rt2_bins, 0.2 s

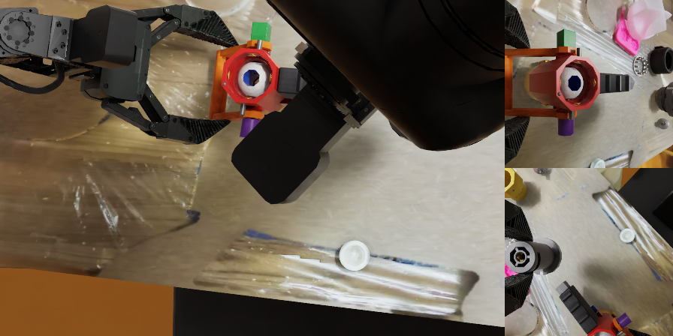R 267 -164 174, -1 -2 -100, 71 70 -2, 38. L 309 34 29, -7 -69 -72, -100 10 0, 78. Camera 146 -210 901, 8 25 -96, 2 -97 -25

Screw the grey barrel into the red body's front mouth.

0 130 139 132 129 127 156 255 128 128 128 128 128 128 157
